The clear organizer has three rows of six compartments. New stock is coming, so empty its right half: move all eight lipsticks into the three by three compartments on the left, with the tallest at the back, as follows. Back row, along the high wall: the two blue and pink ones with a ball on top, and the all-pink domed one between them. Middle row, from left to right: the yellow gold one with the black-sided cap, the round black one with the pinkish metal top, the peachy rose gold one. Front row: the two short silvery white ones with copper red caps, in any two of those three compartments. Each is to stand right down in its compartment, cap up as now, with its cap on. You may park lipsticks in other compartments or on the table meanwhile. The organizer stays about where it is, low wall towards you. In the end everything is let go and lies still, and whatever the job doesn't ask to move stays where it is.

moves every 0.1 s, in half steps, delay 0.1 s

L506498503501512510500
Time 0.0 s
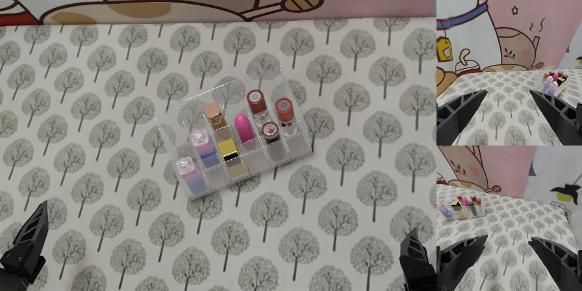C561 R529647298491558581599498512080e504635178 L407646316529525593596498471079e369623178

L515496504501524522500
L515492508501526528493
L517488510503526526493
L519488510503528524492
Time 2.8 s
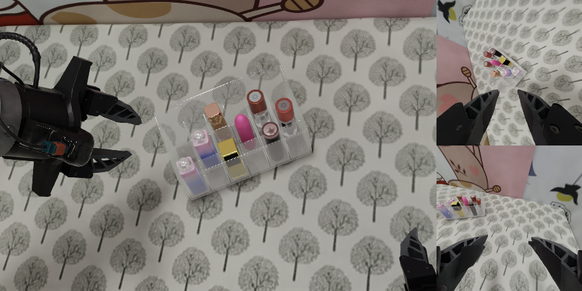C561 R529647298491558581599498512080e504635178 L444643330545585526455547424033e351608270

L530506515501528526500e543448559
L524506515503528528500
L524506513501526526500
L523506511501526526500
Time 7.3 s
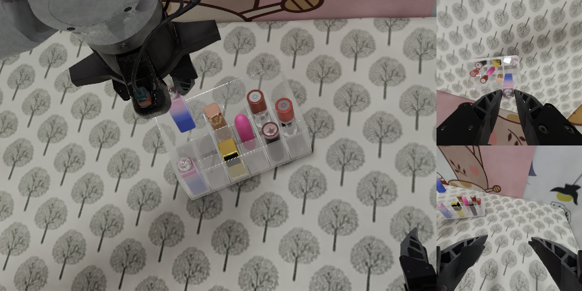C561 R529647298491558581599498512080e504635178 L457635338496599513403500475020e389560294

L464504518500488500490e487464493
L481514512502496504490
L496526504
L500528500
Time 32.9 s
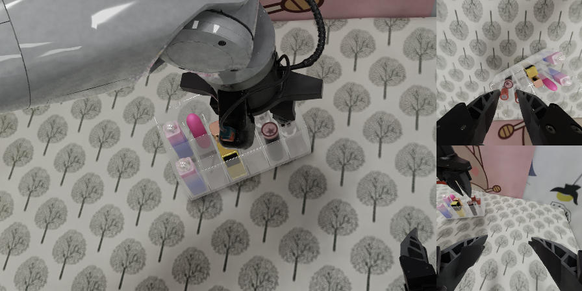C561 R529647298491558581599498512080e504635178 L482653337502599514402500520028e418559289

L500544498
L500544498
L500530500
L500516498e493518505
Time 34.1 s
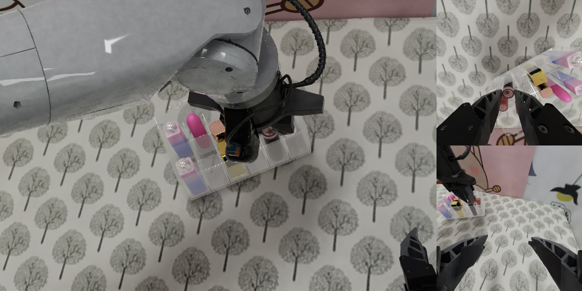C561 R529647298491558581599498512080e504635178 L482661337503599514402500520020e418564290

L503434506
L501420506
L503414506502516500490
L502416504502530500490e474466501
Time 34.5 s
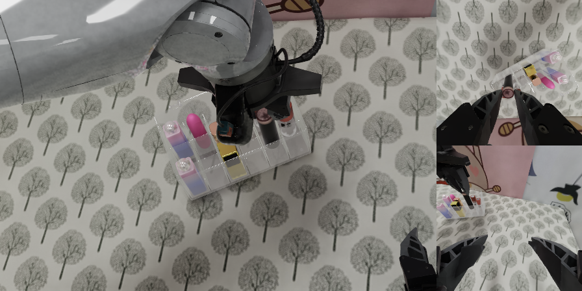C561 R529647298491558581599498512080e504635178 L482651337503599513402500519020e416559290

L490436503502534498490e462474506
L482456500500534496490
L456478499500530500490
L437492499500526500490
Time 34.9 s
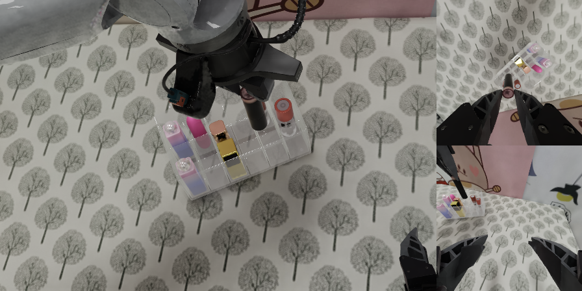C561 R529647298491558581599498512080e504635178 L478638337506599512411500545020e408553290

L439498497500522500490
L439502497500522498490
L441502495500522498490
L445504496498518500490
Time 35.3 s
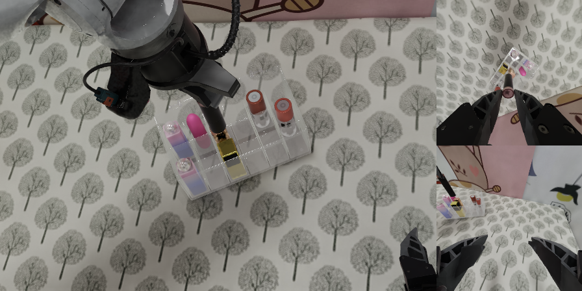C561 R529647298491558581599498512080e504635178 L465638337508599512420499560020e394551292

L469504494498514498490
L490516497
L500526498e506502501
L502524498e512494499
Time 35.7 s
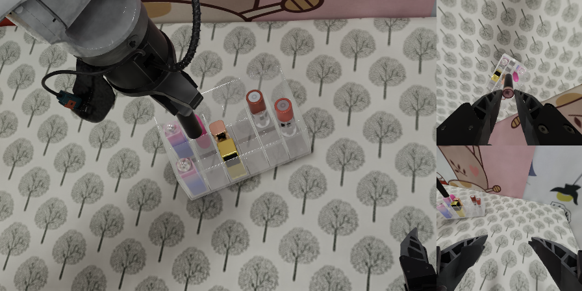C561 R529647298491558581599498512080e504635178 L460640336510599510425501566020e387552292

L496518502
L498514502
L500516500
L500516500e514492498
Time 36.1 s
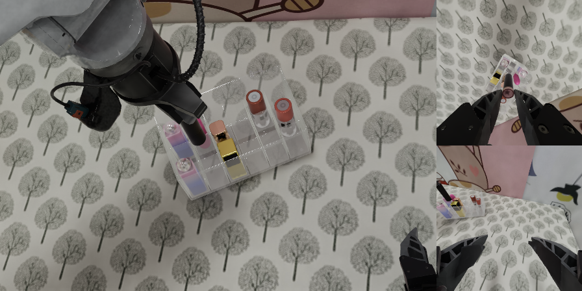C561 R529647298491558581599498512080e504635178 L459644336510599510425501566020e388552292

L502516500e516488498
L497512506
L498508504
L500504502
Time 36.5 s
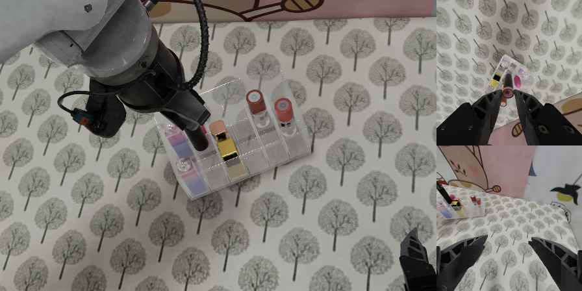C561 R529647298491558581599498512080e504635178 L459647336510599510425501566020e390552292

Le508492497
Le508492497
L498498504
hold
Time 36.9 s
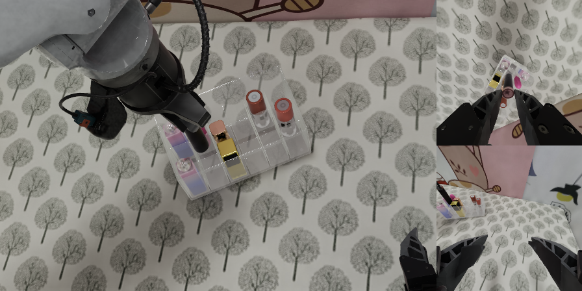C561 R529647298491558581599498512080e504635178 L459648336510599510425501567020e390551292

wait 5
L500504500
L500508502
L500518502
L498528502e518502500
L498536500e522504501
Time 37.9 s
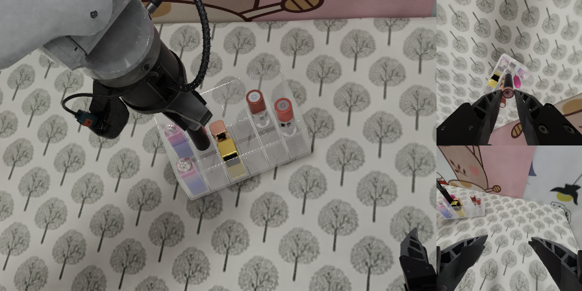C561 R529647298491558581599498512080e504635178 L460649337511599510425501566020e391552292

L494534503
L498532500
L500530496
L500524496
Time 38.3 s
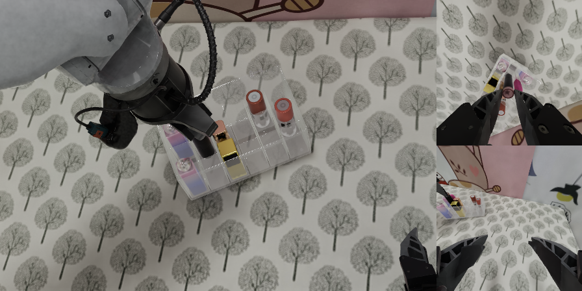C561 R529647298491558581599498512080e504635178 L460655337510599510425501566020e394553293

L500520496e516498498
L500512498e518490496
L494508503500500504504
L496512502
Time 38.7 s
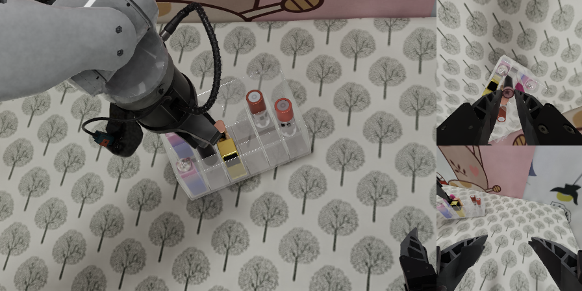C561 R529647298491558581599498512080e504635178 L460659337510599510425501566020e396553293

L500516498
L498516498
L498508500
L500504498e506494497
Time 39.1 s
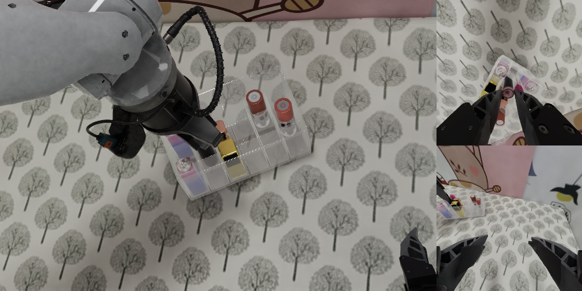C561 R529647298491558581599498512080e504635178 L460661337509599510425500566020e397554293

Le506494497
hold
hold
hold
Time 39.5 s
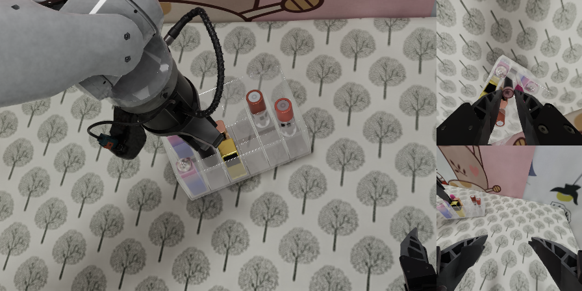C561 R529647298491558581599498512080e504635178 L460661337509599510425500566020e398554293

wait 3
L498500500500500500514
L498498500
L500486502500500500505
L500476502
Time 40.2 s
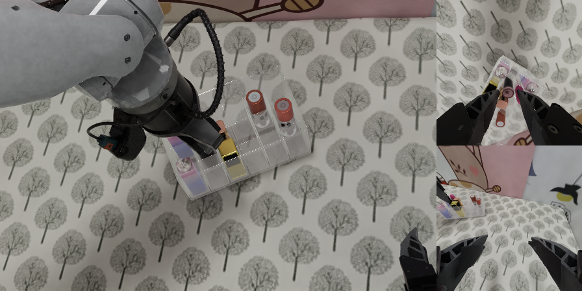C561 R529647298491558581599498512080e504635178 L459661337509599510425500566031e398553292

L500466502
L502458500e503464488
L497462492500514498500e493464489
L490472483498528498500
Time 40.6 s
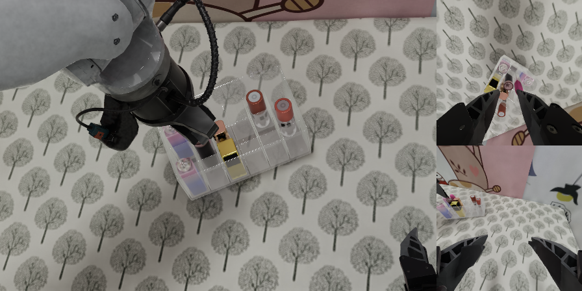C561 R529647298491558581599498512080e504635178 L460654336510599509427501568030e397549291

L485488476496532496500
L493494475495532495500
L495500474494530497500e495486495
L495502478494524497500e509480493
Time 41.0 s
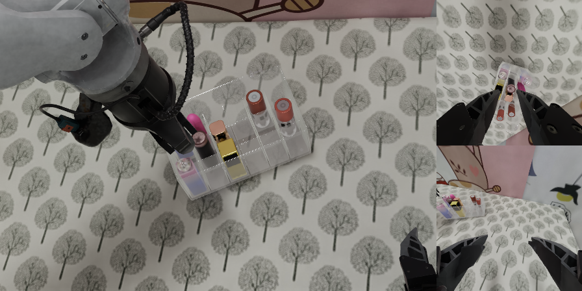C561 R529647298491558581599498512080e504635178 L457652332513599504445504583030e392547291

L489500489498520500500
L491502491498518498500
L496502486498518496500
L492502487498518498500e515480492
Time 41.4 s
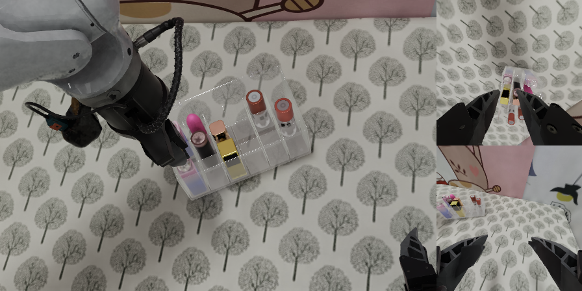C561 R529647298491558581599498512080e504635178 L456652329515599499459507591030e392544290

L495502489498514498500e523478489
L492500501500508502500
hold
hold
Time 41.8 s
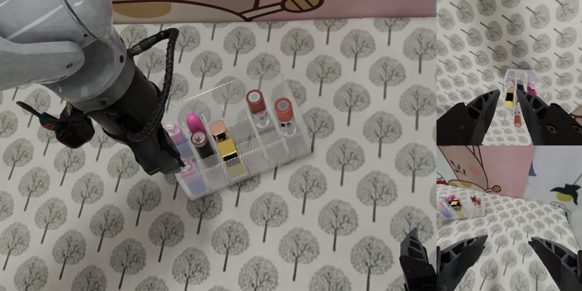C561 R529647298491558581599498512080e504635178 L455653327516599496466509594030e394542289

hold
hold
L500514500
L500530500
L500542500
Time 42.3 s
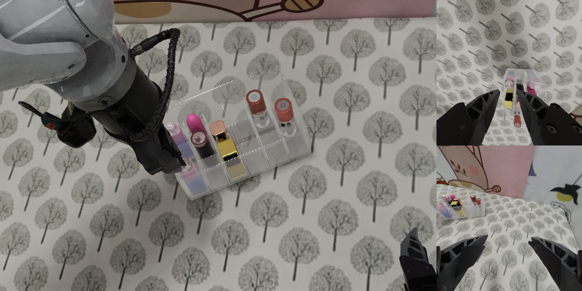C561 R529647298491558581599498512080e504635178 L455654327516599497466509594030e395543289

L500544500
L498528500
L498514498
L499506506e512496499
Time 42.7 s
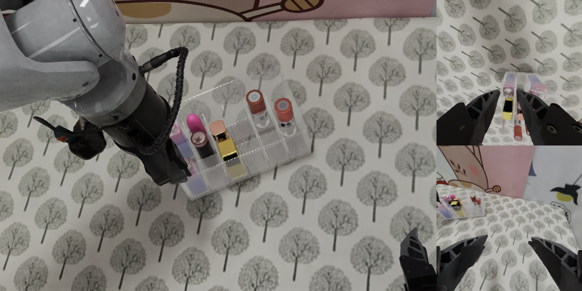C561 R529647298491558581599498512080e504635178 L455660327516599496466509594030e396547290

L497504510e514496498
L495504511
L499508506
L500508500500502500482
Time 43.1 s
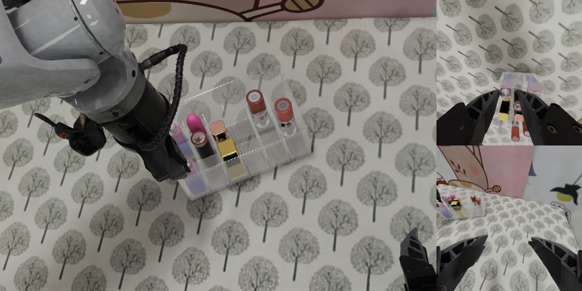C561 R529647298491558581599498512080e504635178 L454661329516599497466509594030e398547290

L500504498500502500482
L502502498500500500491
L502502498500500500493
L500502500500500500493
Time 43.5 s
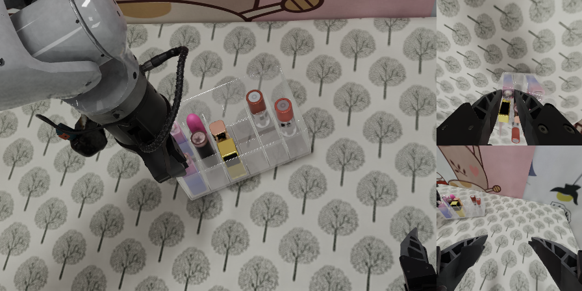C561 R529647298491558581599498512080e504635178 L454662329516599497467508594020e398547290

L500502498500500500493
L502480500500500500480
L502458502
L502424504
L502406504
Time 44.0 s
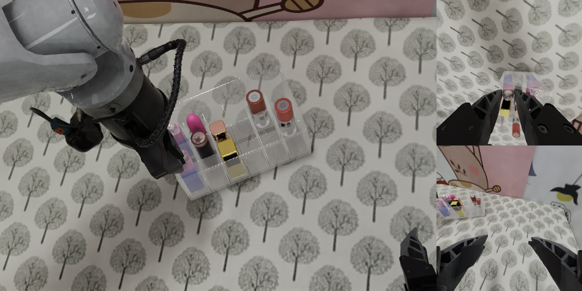C561 R529647298491558581599498512080e504635178 L454657329515599496467509594019e397543289

L503398506
L502398504
L508424513502484500490e511454471
L513450523502468500490e525468475
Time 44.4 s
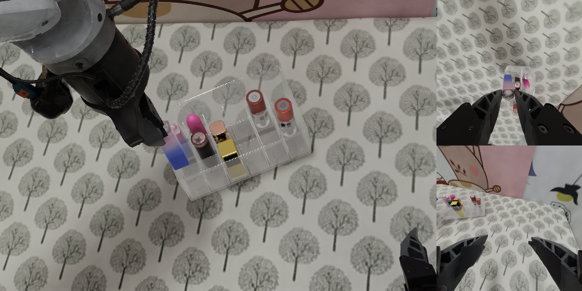C561 R529647298491558581599498512080e504635178 L455638329516599496465509593019e396534284

L505478526504462504490
L505490522504462504490
L506498513500464502490
L506498515502464502490e544486481
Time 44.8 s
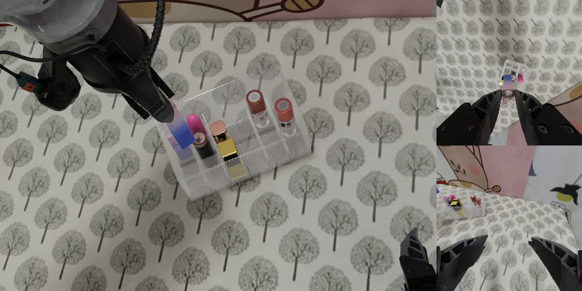C561 R529647298491558581599498512080e504635178 L457634332515599501443508582019e400530281

L502498520502464504490e552486478
L499496522503464506490
L500496520502462504490
L504498518502462504490
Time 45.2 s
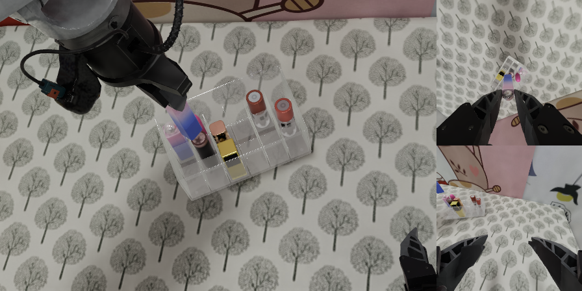C561 R529647298491558581599498512080e504635178 L459634335513599505421507560019e410528277

L504498520504464504490
L504496520504464504490
L504496520502464504490e507510505
L504498520502464504490e495514513
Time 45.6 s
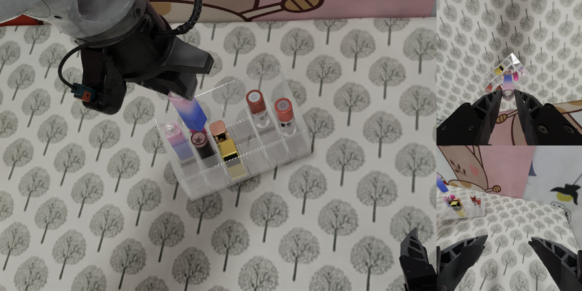C561 R529647298491558581599498512080e504635178 L460635337509599509408505539019e417528274

L515500510500462498490
L512500513502464500490
L508502517502464502490e496520517
L506502515500464502490e489524523
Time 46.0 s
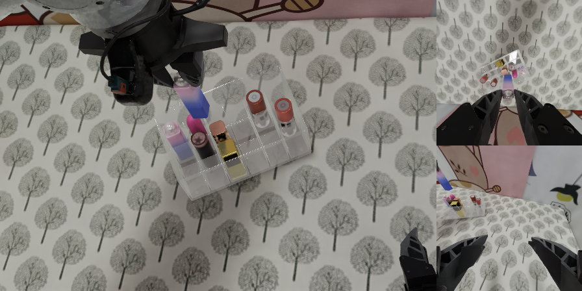C561 R529647298491558581599498512080e504635178 L461634341503599513400502508019e419531276

L517502508498464498490
L514502513502464500490
L514502515502464502490
L510502513500462502490e497532523
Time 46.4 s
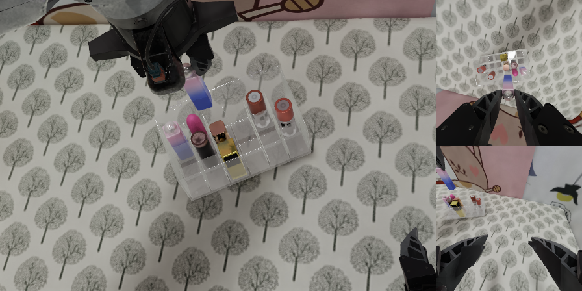C561 R529647298491558581599498512080e504635178 L463635344498599513402500481019e419536279

L507518511500478500490e487532526
L512532501500496496490
L506530497
L502522498
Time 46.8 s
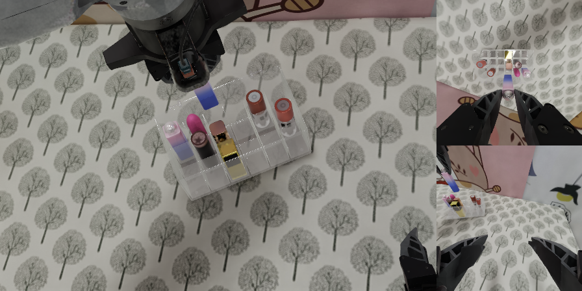C561 R529647298491558581599498512080e504635178 L464639345495599514405500468019e419541282

L500520500e487516514
L500518500e484518516
L504516498
L502514500
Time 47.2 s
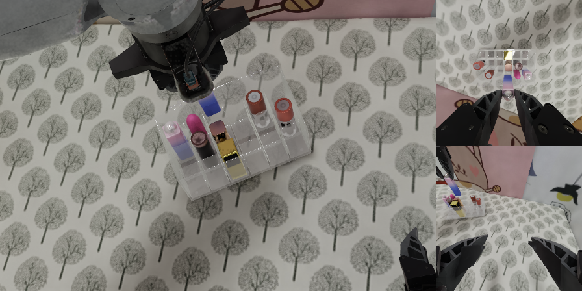C561 R529647298491558581599498512080e504635178 L464643345495599514405500468019e417544284

L500514502
L500514502
L500508502
Le493506507
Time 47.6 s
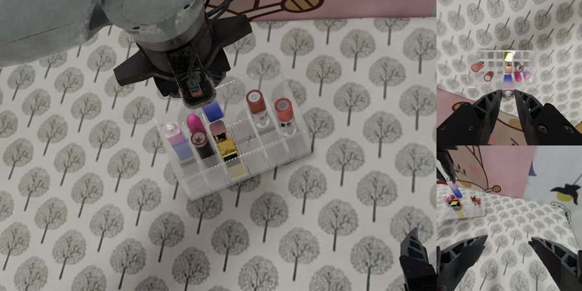C561 R529647298491558581599498512080e504635178 L464646345495599513405500468019e417545285

Le493506505
hold
hold
hold
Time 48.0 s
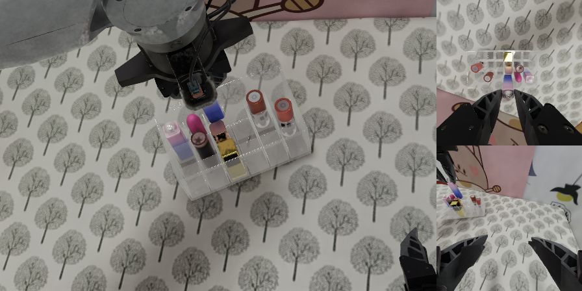C561 R529647298491558581599498512080e504635178 L464646345495599514405500468019e417546286

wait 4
L500506500498500502490
L498512502498498504490
L500520500
L500526500
L502538498
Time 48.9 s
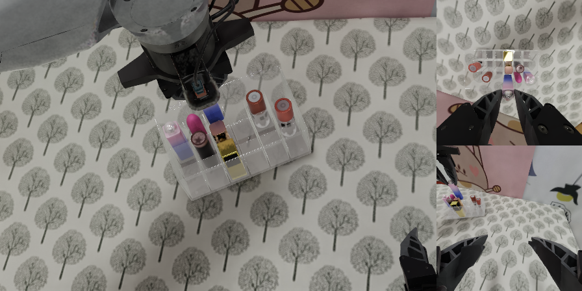C561 R529647298491558581599498512080e504635178 L464648346494599513406498467019e417549286

L502542498e495534513
L502538496e493534513
L505530493
L505524495
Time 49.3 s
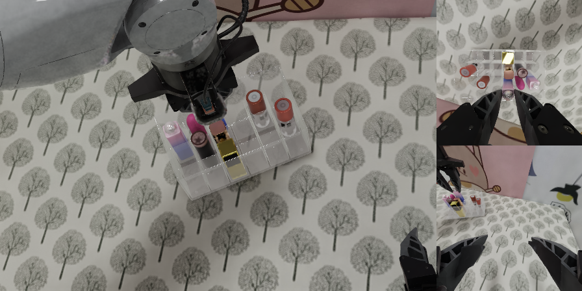C561 R529647298491558581599498512080e504635178 L464656345493599513406498467019e417554288

L504520500
L502516500
L500516500
L500516500e495518507
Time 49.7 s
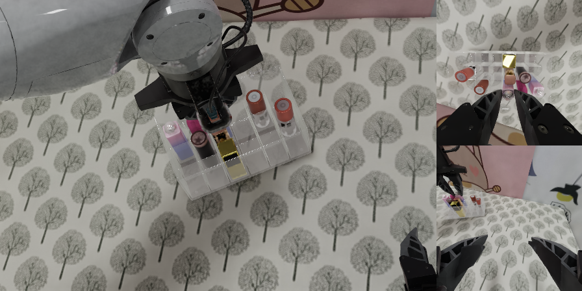C561 R529647298491558581599498512080e504635178 L464659345494599513406498467019e417557289

L500516500e493520507
L504512496
L502506498
hold
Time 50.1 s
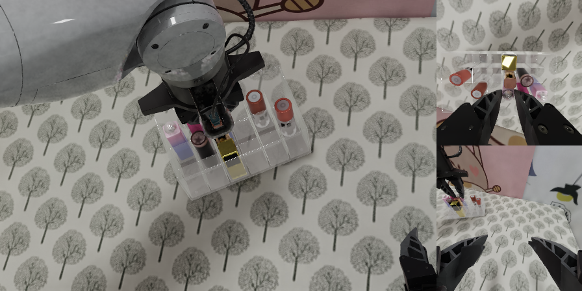C561 R529647298491558581599498512080e504635178 L464662345494599513405498467019e417559290

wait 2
L500498500500500500514
hold
L500486500500500500511
L500476500
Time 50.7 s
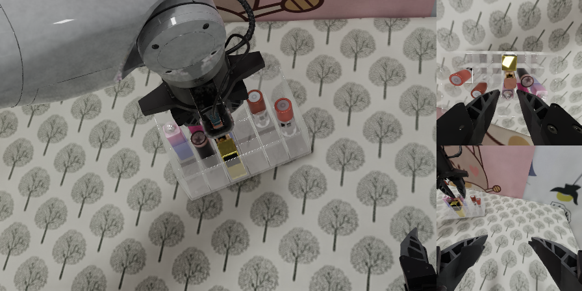C561 R529647298491558581599498512080e504635178 L464662345494599513405498467031e416559289

L502460502
L502452500
L505460489500502498500e482476500
L508470479500506498500e480476500
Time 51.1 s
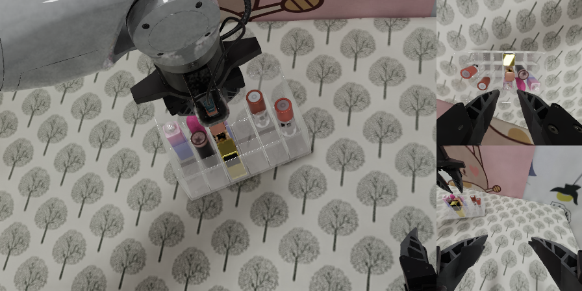C561 R529647298491558581599498512080e504635178 L464655345494599513405498467031e415555289

L514486464
L514494464500504498500
L512500466
L506498481
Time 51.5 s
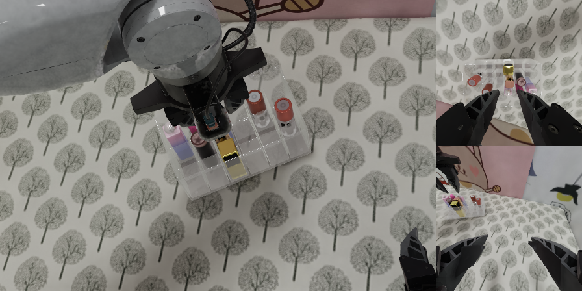C561 R529647298491558581599498512080e504635178 L466652339495599513405499470031e413551289

L506498483
L506498483502502500500
L506500483
L504500485
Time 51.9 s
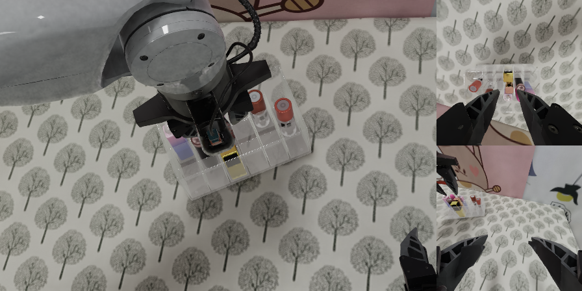C561 R529647298491558581599498512080e504635178 L467652335495599513404499471031e412549288

L506500485500502498500
L506498485e492498503
L505498487
L503500492
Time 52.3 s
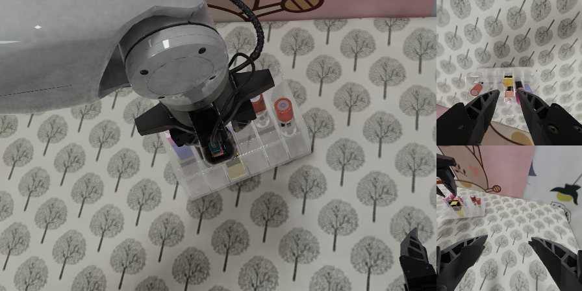C561 R529647298491558581599498512080e504635178 L468652333496599514404500472031e412548288

L502502496
hold
hold
L500518498
L500534498
